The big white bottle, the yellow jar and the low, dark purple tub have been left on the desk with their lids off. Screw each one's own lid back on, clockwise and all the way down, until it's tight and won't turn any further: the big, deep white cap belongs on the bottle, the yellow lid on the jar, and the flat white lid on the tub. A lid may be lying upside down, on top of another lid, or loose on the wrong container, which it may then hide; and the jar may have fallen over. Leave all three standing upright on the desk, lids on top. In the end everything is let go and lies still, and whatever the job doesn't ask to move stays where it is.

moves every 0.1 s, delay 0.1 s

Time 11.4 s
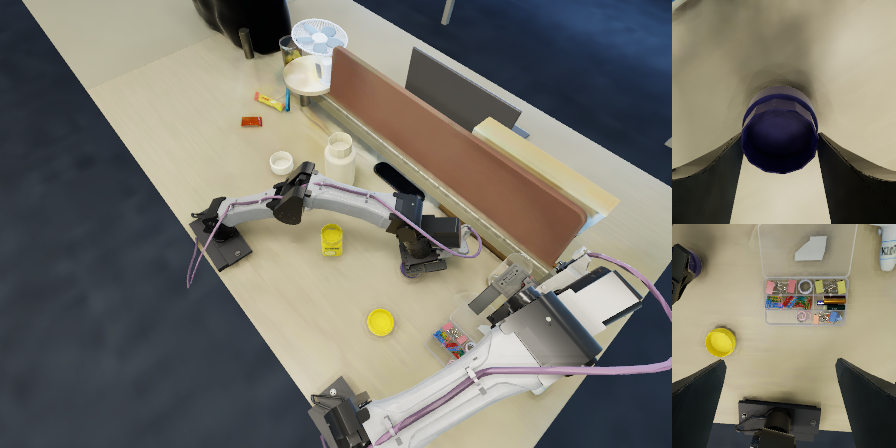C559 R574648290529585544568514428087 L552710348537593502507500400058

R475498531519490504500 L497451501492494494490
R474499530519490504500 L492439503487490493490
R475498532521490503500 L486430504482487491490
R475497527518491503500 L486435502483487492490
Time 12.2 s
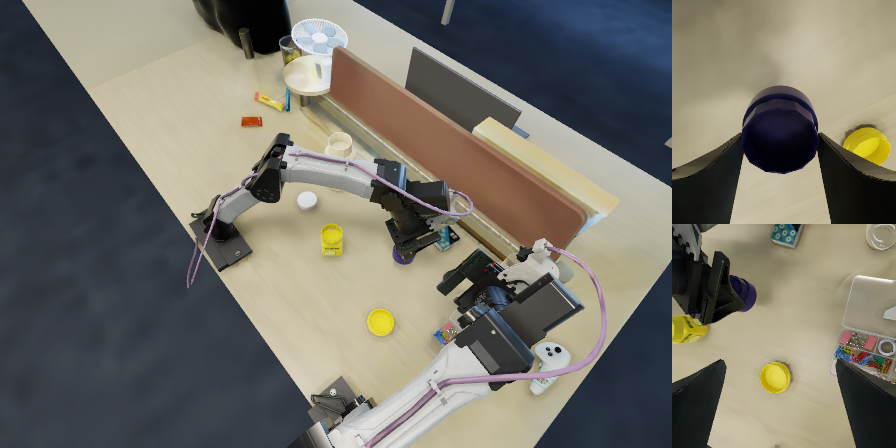C559 R564653309517561577579538452087 L542694351538592492526481405058

R463499531524484507500 L474444499473483496490
R463498529523483509500 L474444497472484498490
R464498528521482510500 L476445498472485499490
R465497526520481511500 L474447499471485500490
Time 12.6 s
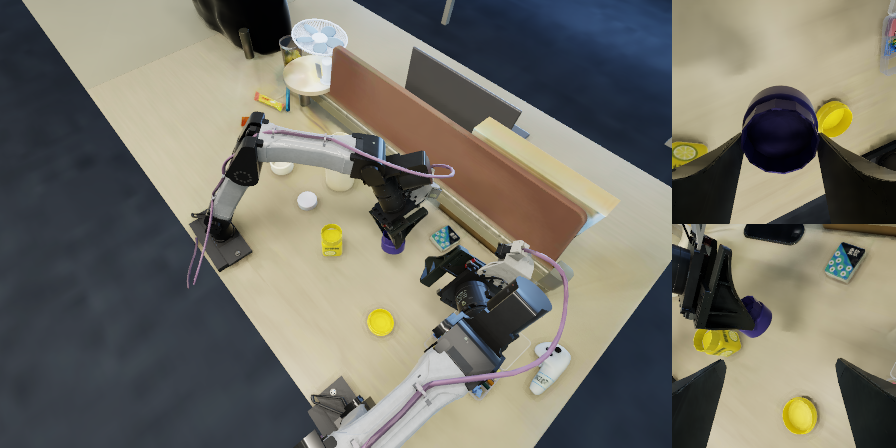C559 R557655320505540592584548475087 L534685353540589480543462418058

R464496524520480510500 L471449501471486500490
R464498522518479511500 L468449502471486500490
R459502515516479512500 L465450500471486499490
R455504509515480512500 L464450498471487498490
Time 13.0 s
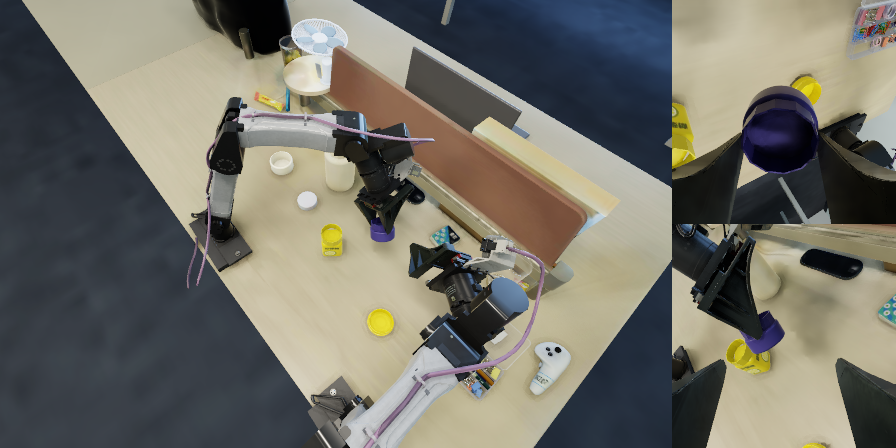C559 R550654329487515598586550504087 L525677356541584466557447437058

R449501498514482512500 L468453494473488497490
R447499491512485512500 L472455492474489497490
R454499488508488511500 L477460490478491498490
R456491486509491509500 L480462488478491499490
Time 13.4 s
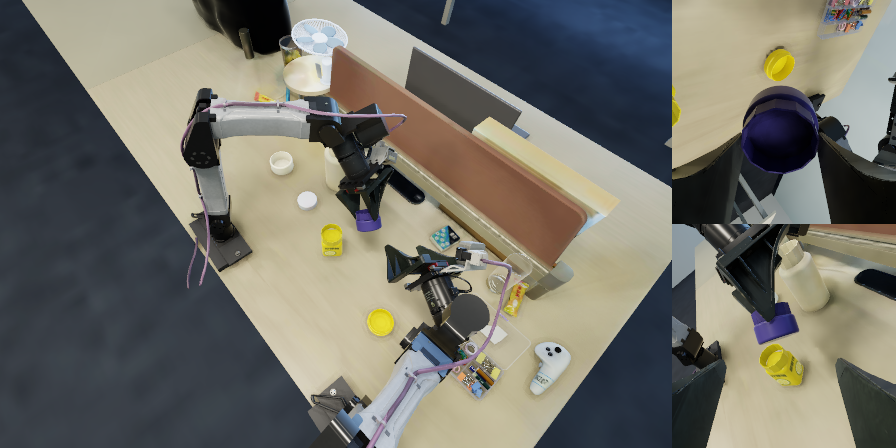C559 R536655331470495595582550529087 L516669356546576455565436459058

R457487485511492508500 L483461487479491499490
R460487485511494507500 L483461487480491499490
R470488496508496508500 L483458485478490499490
R479487505506498507500 L483457484478490500490
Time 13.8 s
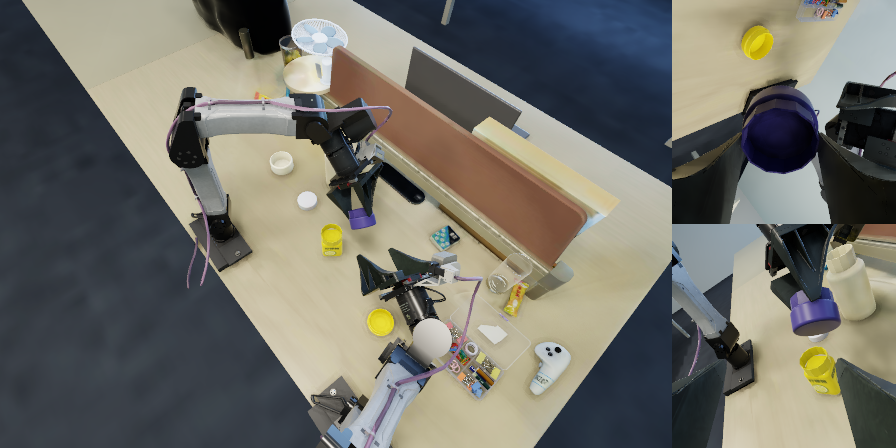C559 R521652326460481590577547544087 L512664353550569448570432476058

R487488508504500506500 L484460484480491501490
R494492510502502504500 L486463485482493501490
R498493510502503503500 L487467486484494500490
R500494510501503502500 L487470487485495500490
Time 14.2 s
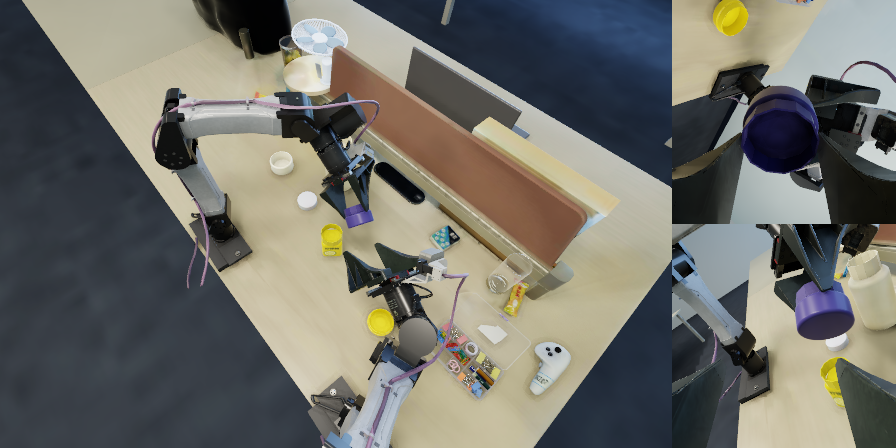C559 R516650328458476588573548548087 L510657350554563444573432493058

R502493509501503501500 L487471488487496499490
R502492508502502500500 L488473489489498499490
R502489508503502499500 L487474488490498499490
R501488508503502499500 L487475488490499498490
